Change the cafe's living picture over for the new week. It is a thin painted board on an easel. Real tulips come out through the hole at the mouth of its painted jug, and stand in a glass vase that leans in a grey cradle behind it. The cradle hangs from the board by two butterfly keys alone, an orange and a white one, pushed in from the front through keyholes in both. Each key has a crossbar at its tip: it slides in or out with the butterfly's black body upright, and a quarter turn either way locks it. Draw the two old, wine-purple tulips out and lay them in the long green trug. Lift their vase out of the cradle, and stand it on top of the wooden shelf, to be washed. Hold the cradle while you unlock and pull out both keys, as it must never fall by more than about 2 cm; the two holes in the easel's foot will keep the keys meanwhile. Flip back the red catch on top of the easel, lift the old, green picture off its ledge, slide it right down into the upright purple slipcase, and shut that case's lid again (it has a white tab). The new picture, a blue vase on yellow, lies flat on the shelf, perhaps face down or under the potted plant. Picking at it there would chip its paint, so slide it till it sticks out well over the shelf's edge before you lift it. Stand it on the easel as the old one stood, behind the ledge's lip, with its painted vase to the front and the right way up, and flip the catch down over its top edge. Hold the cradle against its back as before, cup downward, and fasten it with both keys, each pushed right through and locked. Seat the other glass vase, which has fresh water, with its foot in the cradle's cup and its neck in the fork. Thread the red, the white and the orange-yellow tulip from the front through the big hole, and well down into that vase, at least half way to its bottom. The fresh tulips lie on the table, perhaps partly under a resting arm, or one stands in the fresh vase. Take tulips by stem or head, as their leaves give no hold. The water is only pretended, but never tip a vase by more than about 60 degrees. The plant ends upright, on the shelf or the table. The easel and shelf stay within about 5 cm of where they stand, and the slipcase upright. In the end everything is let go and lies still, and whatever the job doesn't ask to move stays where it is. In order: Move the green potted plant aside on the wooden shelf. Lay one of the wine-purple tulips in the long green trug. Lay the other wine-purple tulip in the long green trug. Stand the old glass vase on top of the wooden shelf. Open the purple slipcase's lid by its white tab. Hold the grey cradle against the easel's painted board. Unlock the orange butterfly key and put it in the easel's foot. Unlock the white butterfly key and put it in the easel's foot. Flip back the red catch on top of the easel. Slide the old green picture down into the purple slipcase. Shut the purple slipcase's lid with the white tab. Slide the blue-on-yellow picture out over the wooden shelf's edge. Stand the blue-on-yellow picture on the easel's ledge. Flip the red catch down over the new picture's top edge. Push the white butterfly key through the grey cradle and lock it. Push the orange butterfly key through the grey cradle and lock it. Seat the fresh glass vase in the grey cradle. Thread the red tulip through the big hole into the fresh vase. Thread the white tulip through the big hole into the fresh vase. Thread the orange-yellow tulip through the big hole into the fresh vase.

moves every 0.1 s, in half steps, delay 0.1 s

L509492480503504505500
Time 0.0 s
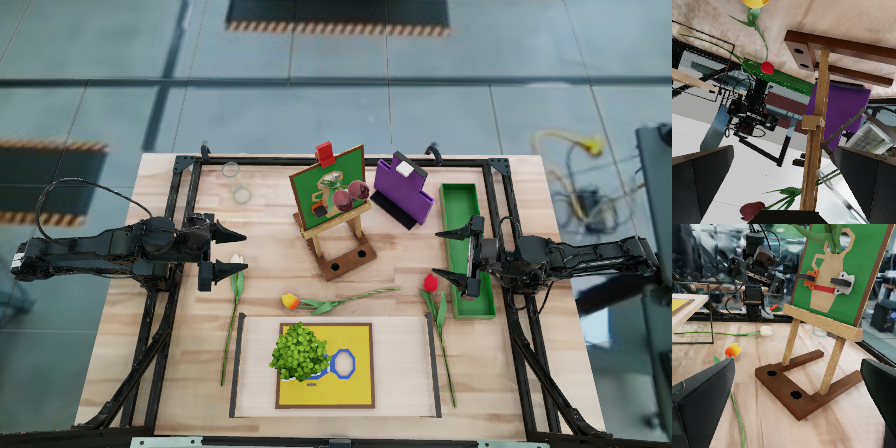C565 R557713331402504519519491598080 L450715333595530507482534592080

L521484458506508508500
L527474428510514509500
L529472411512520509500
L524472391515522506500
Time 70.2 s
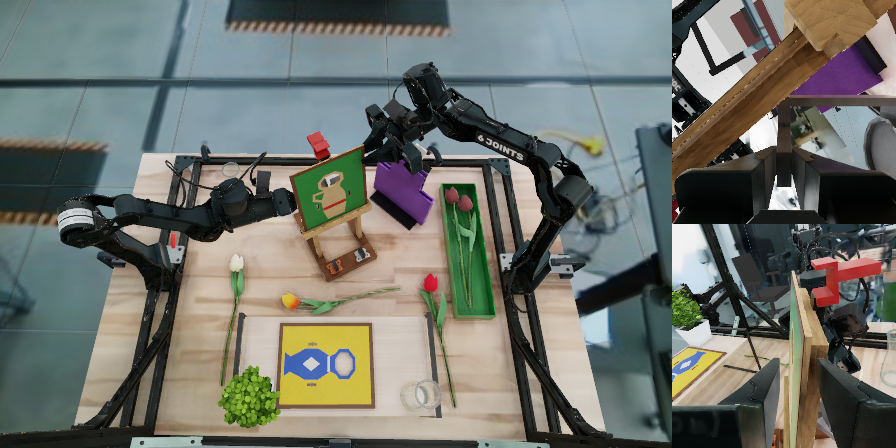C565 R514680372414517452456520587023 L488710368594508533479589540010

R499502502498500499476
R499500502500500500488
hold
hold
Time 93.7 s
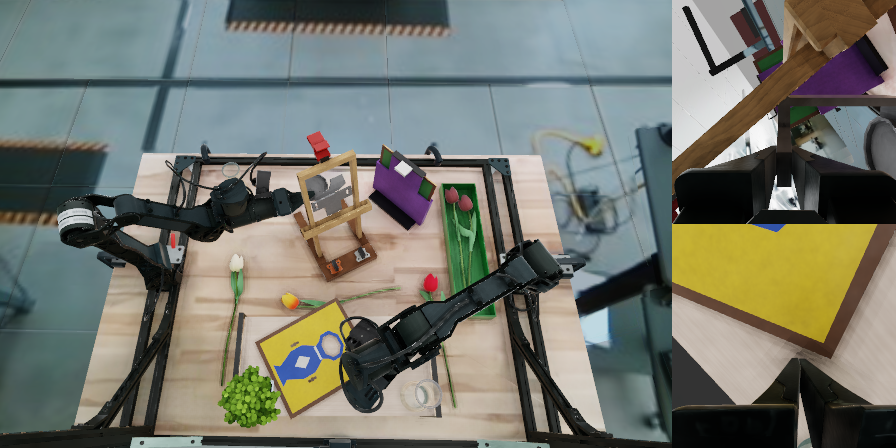C565 R520721266480595478565530570000 L488710368594508533479589540010

R492504546
R494502548502504501500
R494504546500508500500
R494502546500512500500
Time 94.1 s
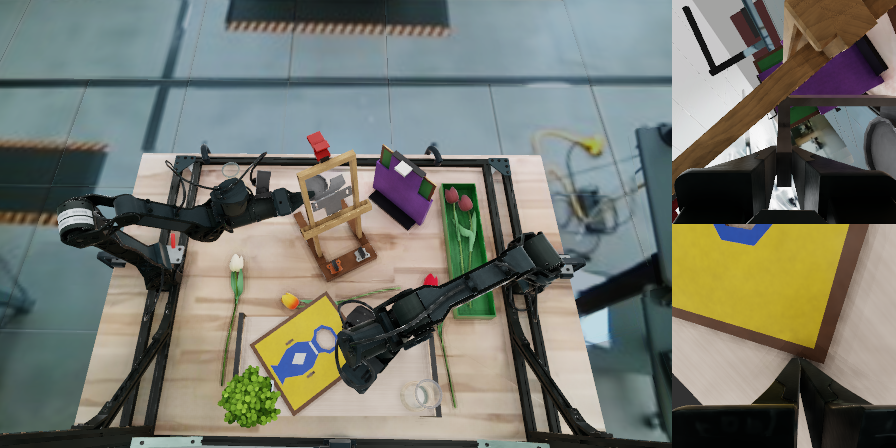C565 R518722274479595478566530569000 L488710368594508533479589540010

R492504547502512499500
R492504547502512499500
R488502546500512500500
R488504546501512498500
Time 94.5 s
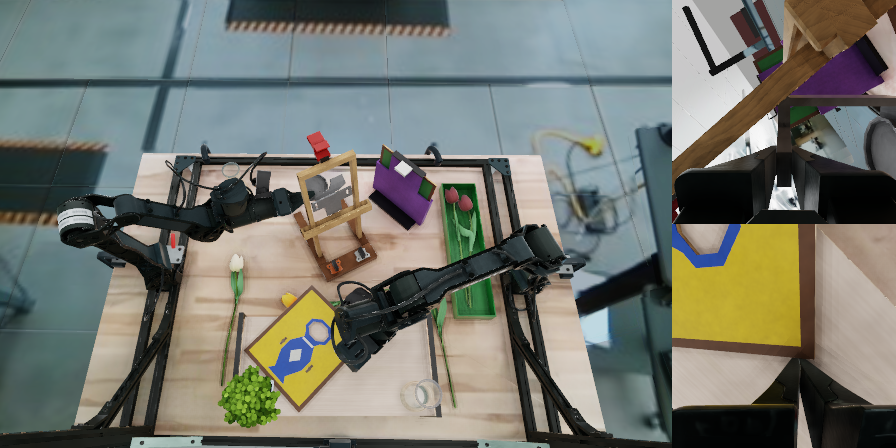C565 R516722283478595480571530563000 L488710368594508533479589540010

R487502542501510498500
R487502536500510500500
R491502520
R498502508
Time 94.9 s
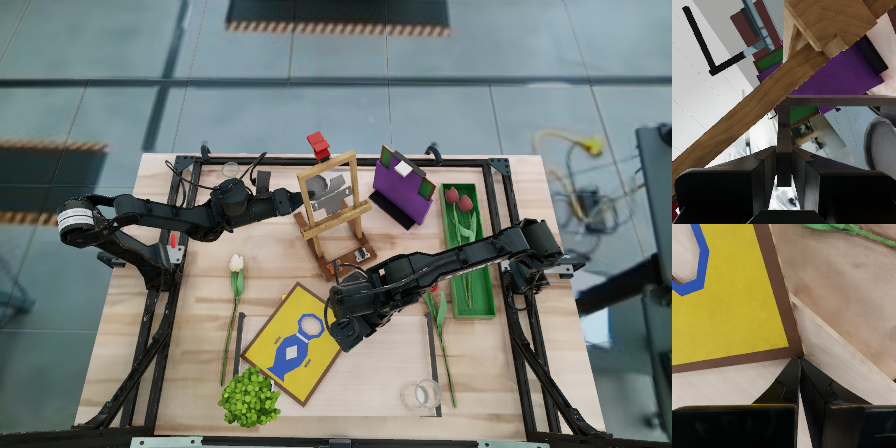C565 R514722291476595481576530558000 L488710368594508533479589540010

R501502502
R501502502
R501504502
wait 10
R487502511
R474502522501504498500
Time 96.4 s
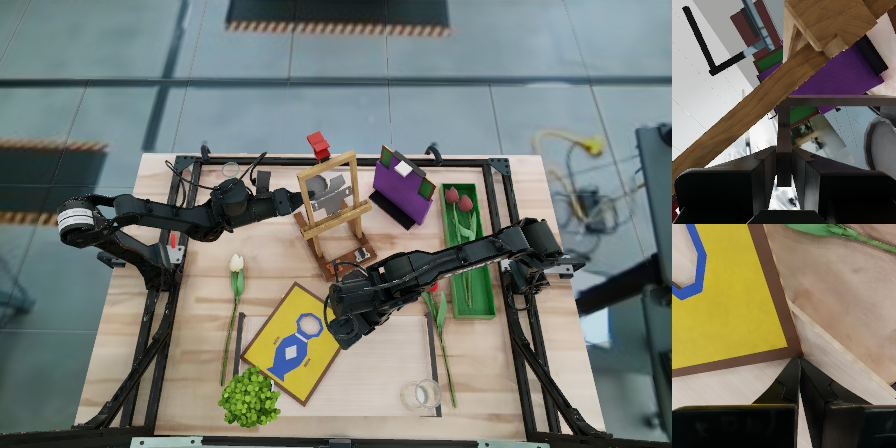C565 R513722291476595481576530558000 L488710368594508533479589540010

R467502531500508500500
R468502535500512500500
R500500500500500500500
R500500500500500500500
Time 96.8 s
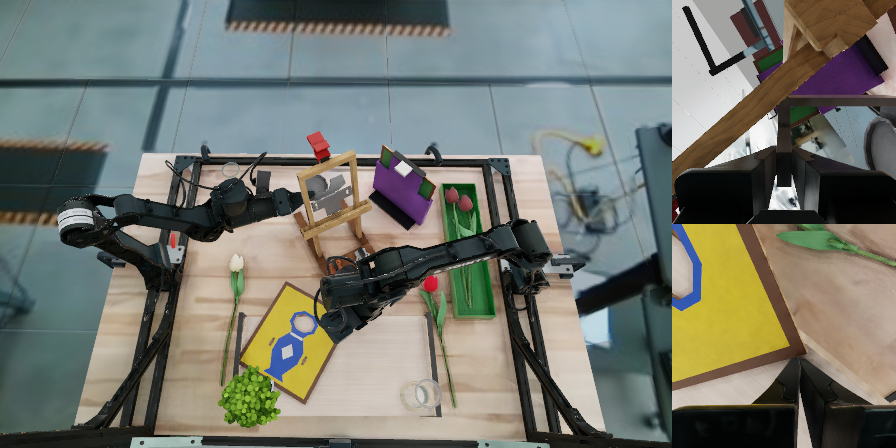C565 R509722295476595482578530555000 L488710368594508533479589540010

R501492496
R501488498
R505496495
R502496494
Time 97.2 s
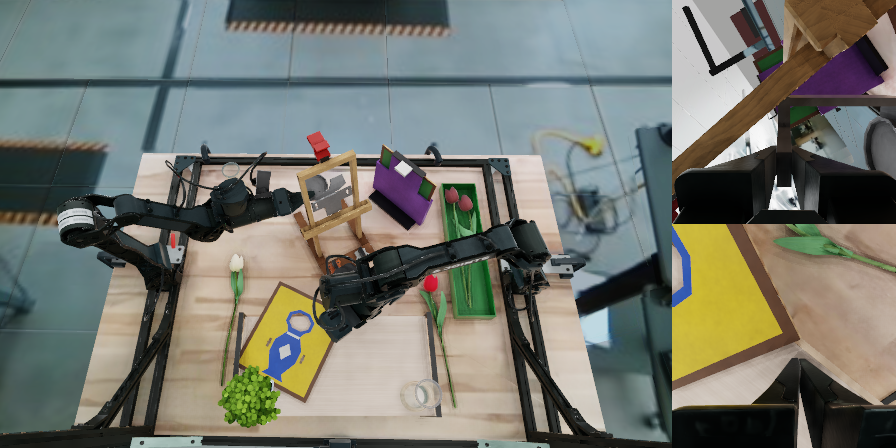C565 R510722294477596483578528556000 L488710368594508533479589540010

R498496499
R498494499
hold
R498496499
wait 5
R498498499501500498500
R496494501503500497500
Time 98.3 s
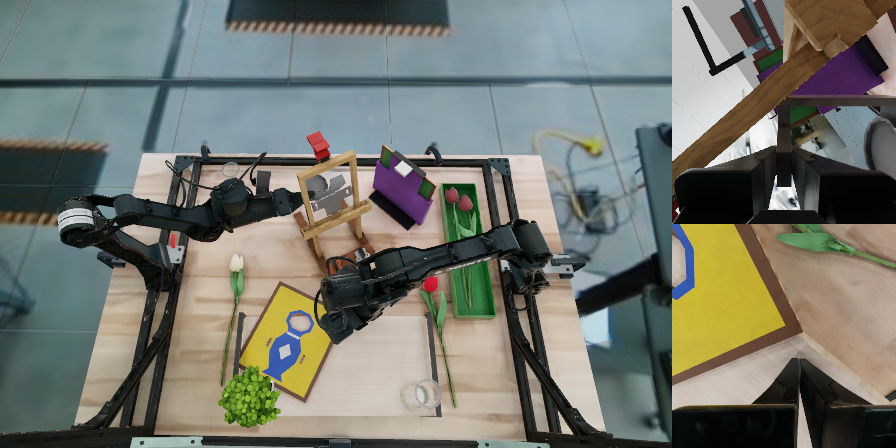C565 R510721294477596483577529556000 L488710368594508533479589540010

R488496507506504493500
R481502511507506489500
R479504517504508493500
R482502522501508496500
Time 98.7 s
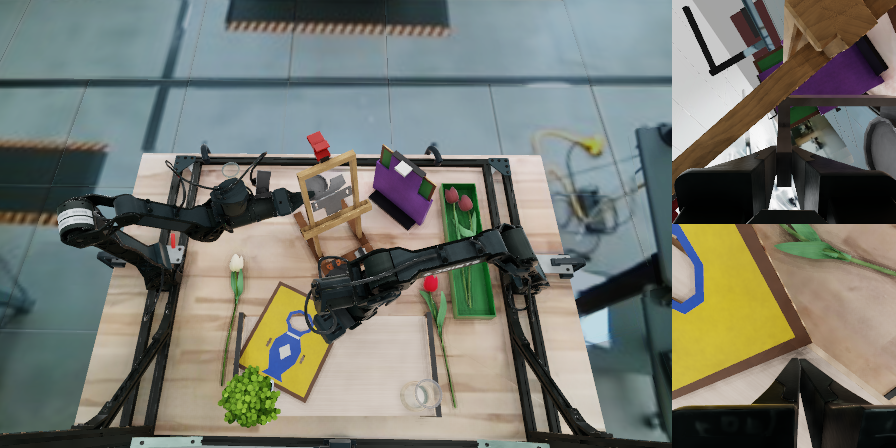C565 R507720295481597487580523555000 L488710368594508533479589540010

R481502526500508500500
R483502527502508501500
R483506525500508500500
R482506522500508500500
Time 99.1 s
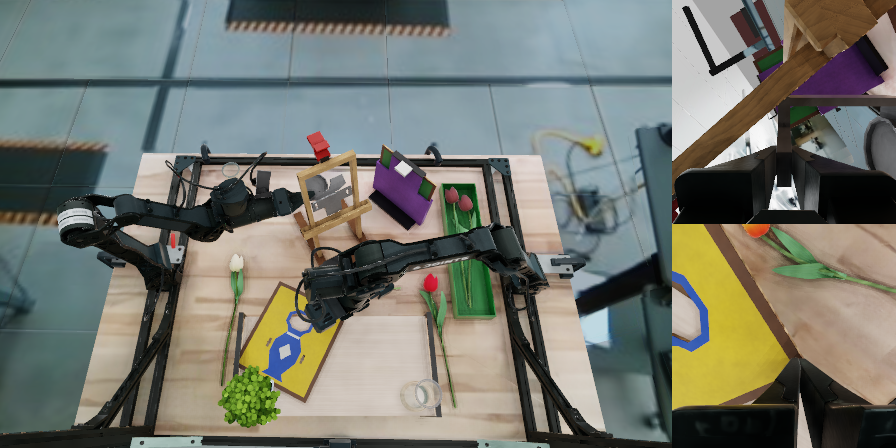C565 R504721300481597488583523551000 L488710368594508533479589540010

R482504522500508500500
R480504522500508500500
R480502522500508500500
R480500522500508500500
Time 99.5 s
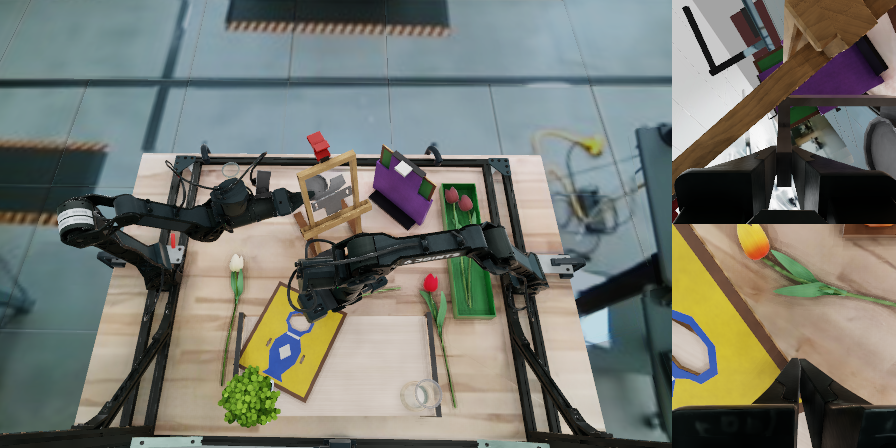C565 R500721304480597489586523546000 L488710368594508533479589540010

R488500513
R495500505
hold
hold
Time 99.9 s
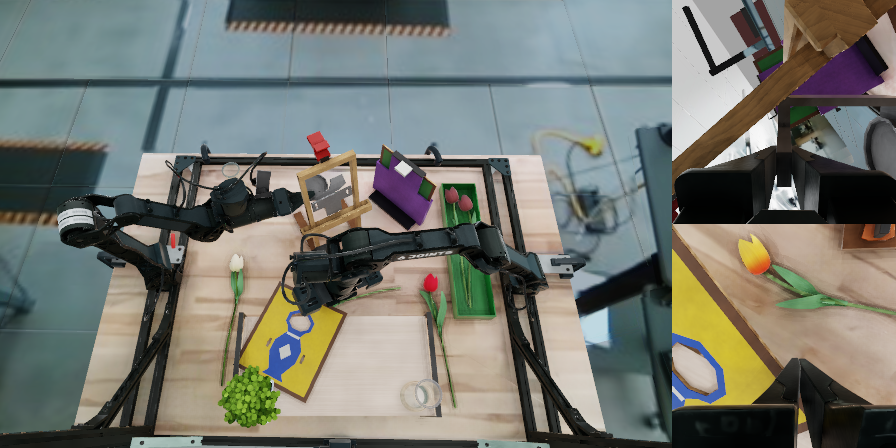C565 R498721306479597490587523544000 L488710368594508533479589540010

hold
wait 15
R512492503
R520480509500498500500
R520482501497492505500
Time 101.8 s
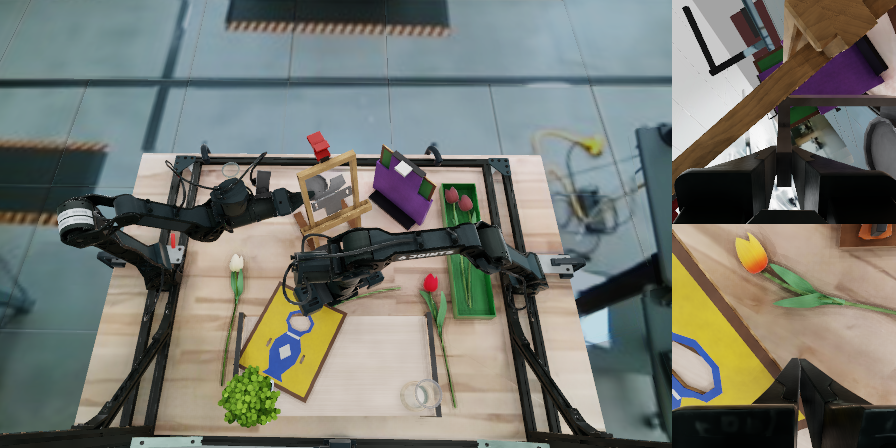C565 R499721307480597490587522544000 L488710368594508533479589540010

R518486494492488508500
R516494479485478517500
R514496469479470524500
R520502454473456532500
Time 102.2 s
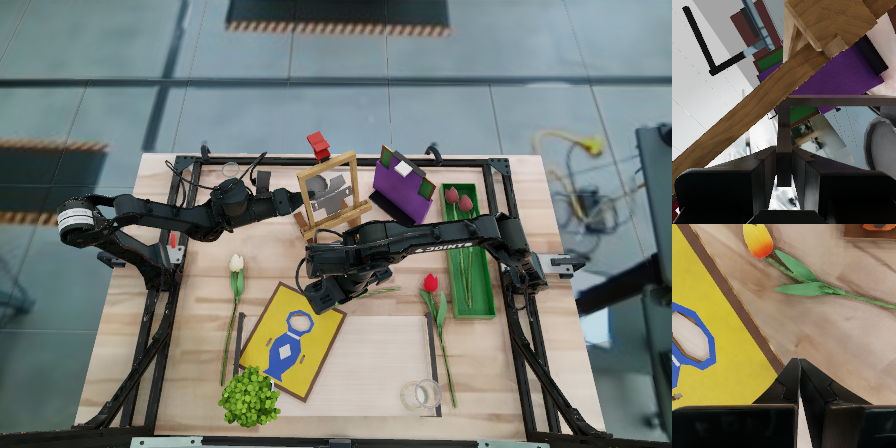C565 R503718305474595480580532550000 L488710368594508533479589540010

R525498444467448541500
R524498448470452538500
R520500456473460532500
R511504474482474520500
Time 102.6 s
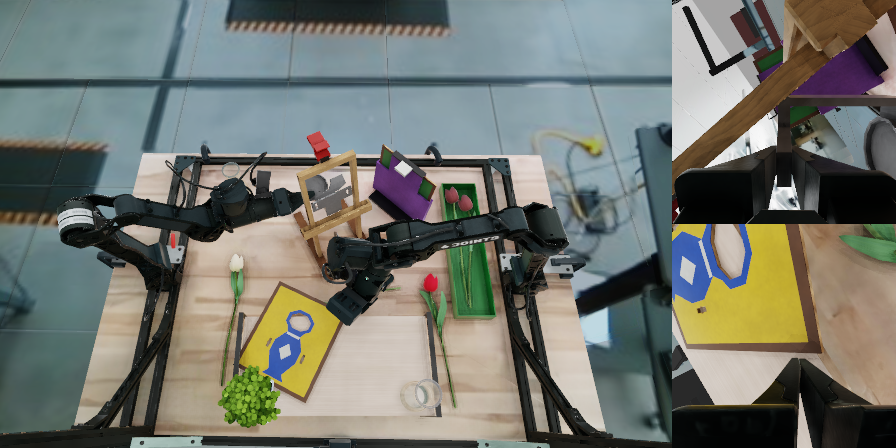C565 R507718295463579451550561561000 L488710368594508533479589540010

R506510485491484512500
R499514498497494505500
R494522500
R496512501
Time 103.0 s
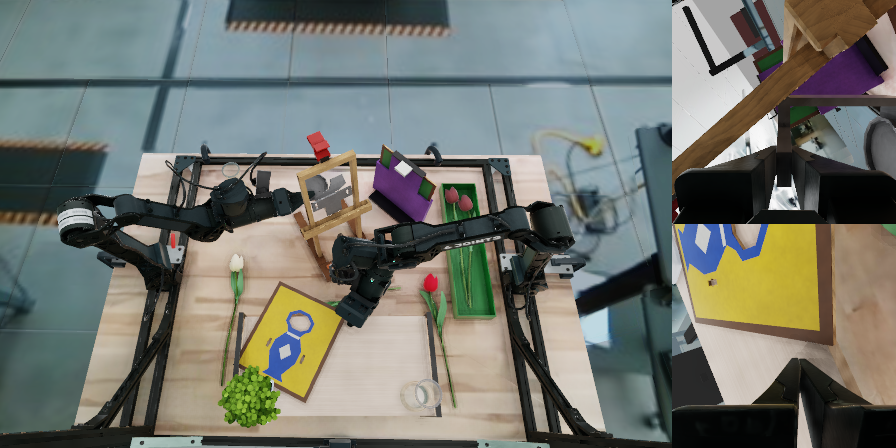C565 R508721292462572442540569561000 L488710368594508533479589540010

R500506500
R491502510
R482500520500502500500
R476500527500506500500
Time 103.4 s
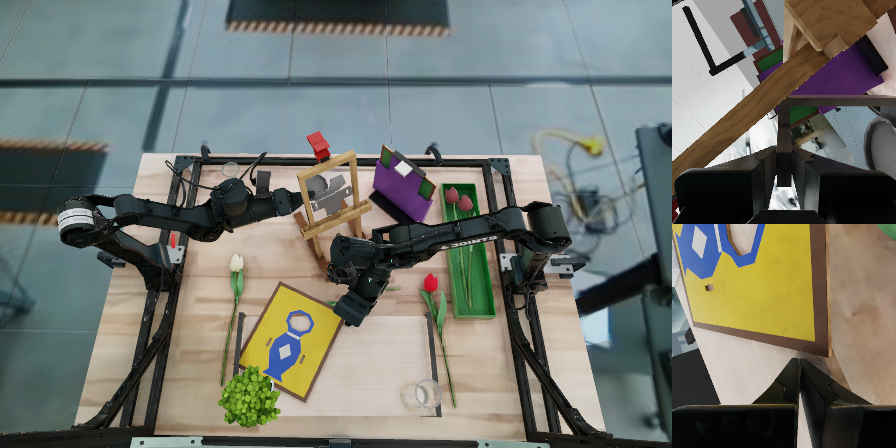C565 R507721293462572442539569560000 L488710368594508533479589540010

R477502525500506500500
R479502526500506500500
R478500527500506500500
R478500527500506500500
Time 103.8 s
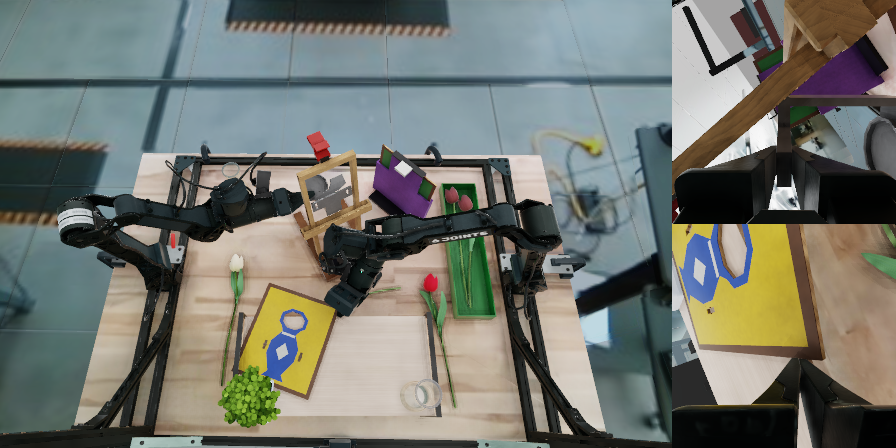C565 R502721298460572443541570559000 L488710368594508533479589540010

R476502527500508500500
R475504525502508501500
R476504523502506499500
R486502513
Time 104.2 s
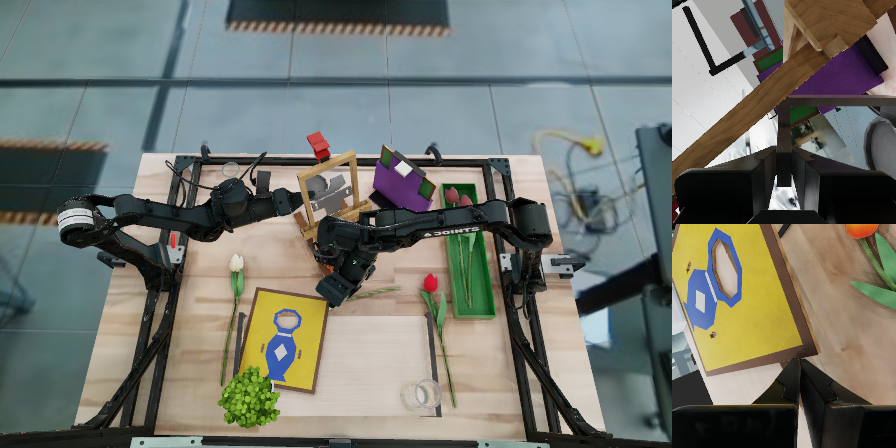C565 R498721303457572445544570557000 L488710368594508533479589540010

R497502505
hold
hold
hold
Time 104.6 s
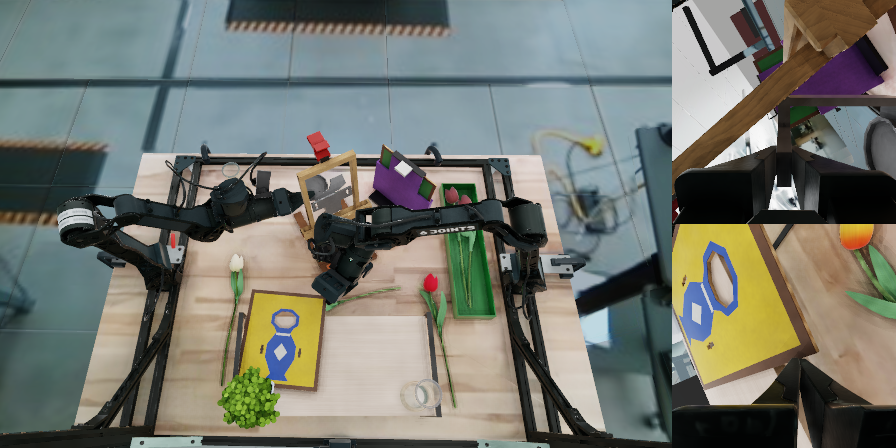C565 R497722305457572446545569557000 L488710368594508533479589540010

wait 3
R513496499
R526492496
R521490497498506508526
R511490499498510516526
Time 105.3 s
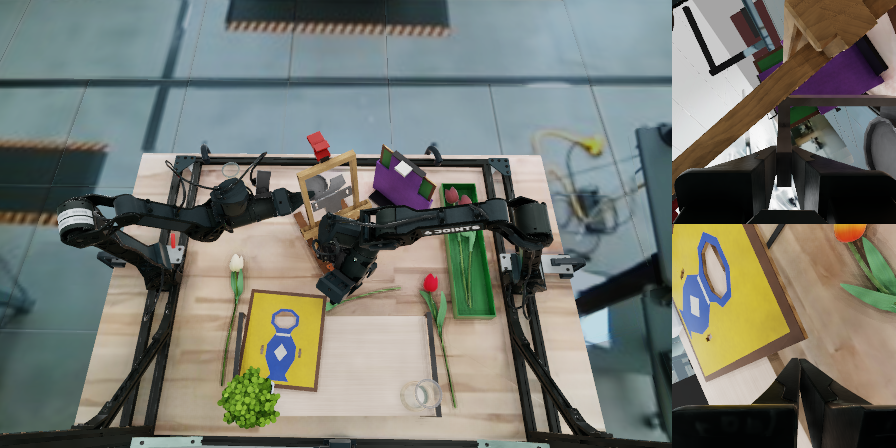C565 R500721304456572447545569557003 L488710368594508533479589540010

R501496498495518526519
R496498501493524533500
R494500500490526539500
R493498502488528540500
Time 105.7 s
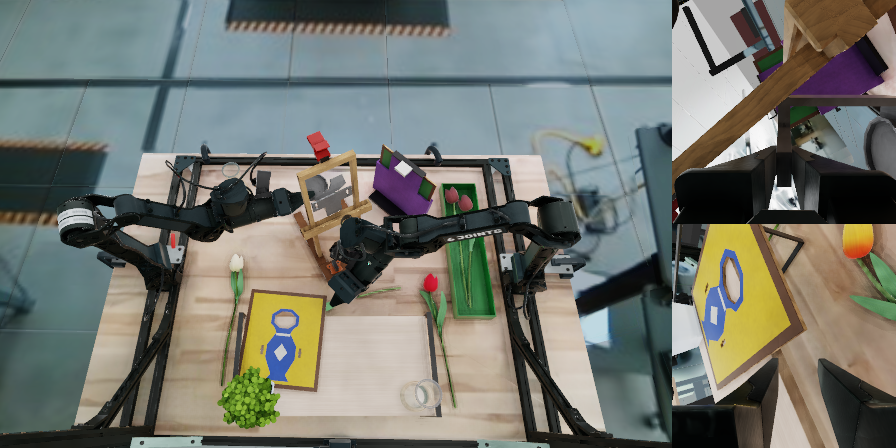C565 R500721304437561452539578549024 L488710368594508533479589540010

R497500503482528537500
R499498502478526536500
R499496502475524533500
R499494504473526534500
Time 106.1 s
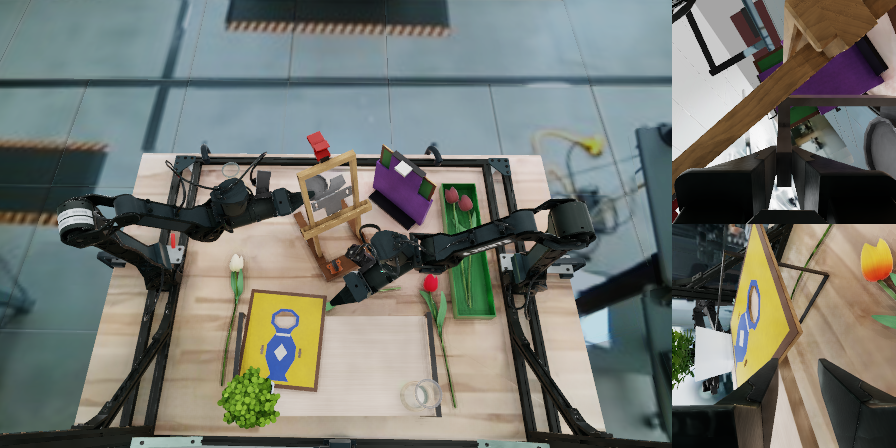C565 R499722305416537460525591532024 L488710368594508533479589540010

R501498502469524533500
R503498503467522533500
R503500503470516527500
R503502503474514522500
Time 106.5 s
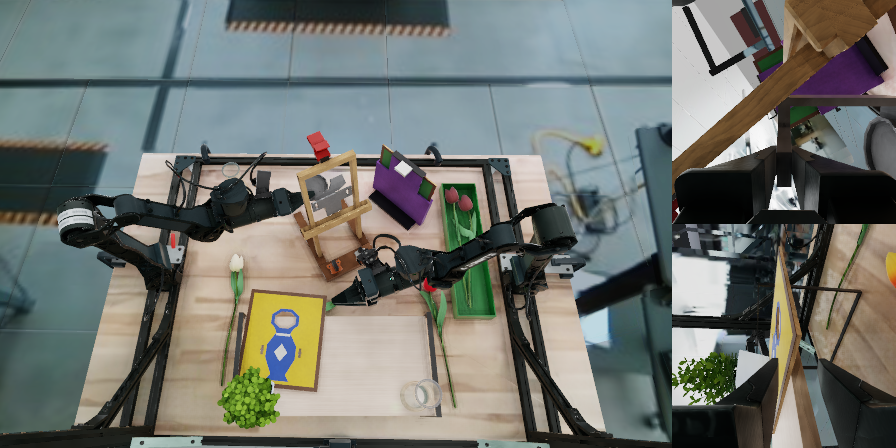C565 R499722305405510470507599510024 L488710368594508533479589540010

R502500501486508513500
R500498500495502505500
hold
hold
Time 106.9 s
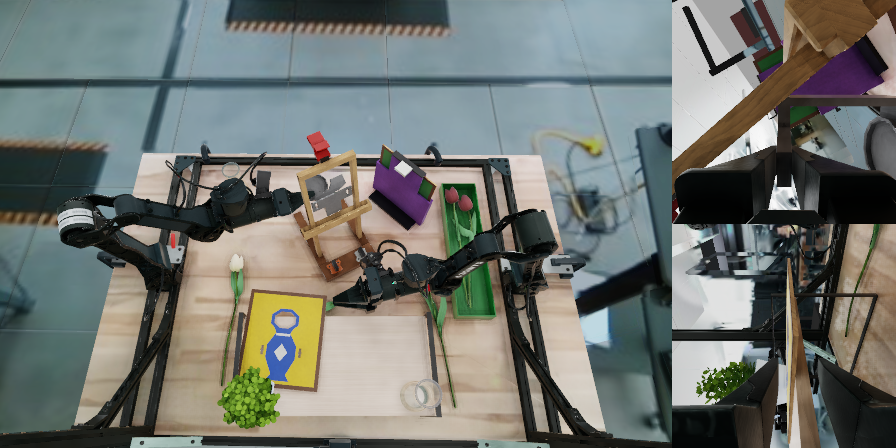C565 R500722305403500475500600501024 L488710368594508533479589540010

hold
R500496500
R501496498
hold
R482498497
R467496493
R463496492
